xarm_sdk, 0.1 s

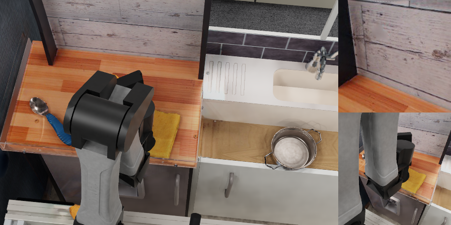R 337 40 104, 83 52 -18, 53 -85 -1, 71. Camera -203 -152 1128, 44 5 -90, 11 -99 0
arm.set_servo_cartesian([336.9, 39.8, 103.7, -176.5, -79.9, 28.5])
arm.set_gripper_position(815)

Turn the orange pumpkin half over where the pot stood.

arm.set_servo_cartesian([344.6, 33.8, 102.2, -179.8, -79.9, 29.7])
arm.set_gripper_position(767)
